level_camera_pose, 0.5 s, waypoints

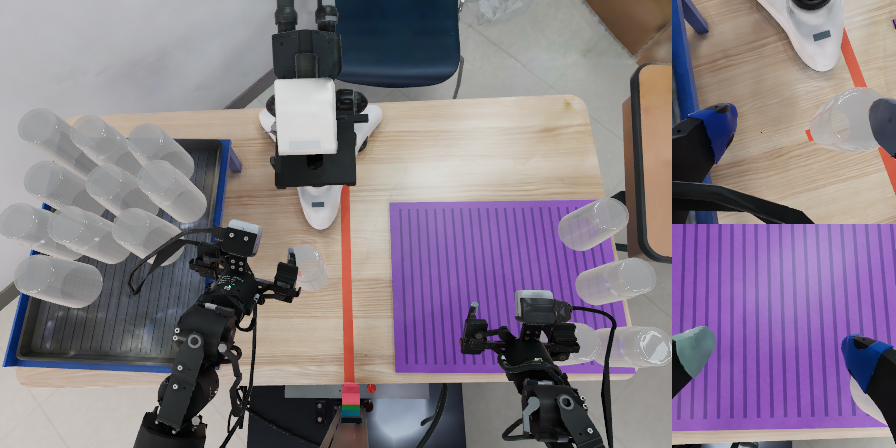R 238 721 68, 2 74 67, 100 1 -4, 86. L -145 667 165, 18 67 71, 97 1 -26, 81. Camera 868, -4 96 29, 100 5 0
R560680267502574567600501496086 L464667291518567571597501474081

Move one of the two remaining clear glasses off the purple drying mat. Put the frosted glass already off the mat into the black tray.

R591676254523570568595500468087 L477676288531572562589500454082
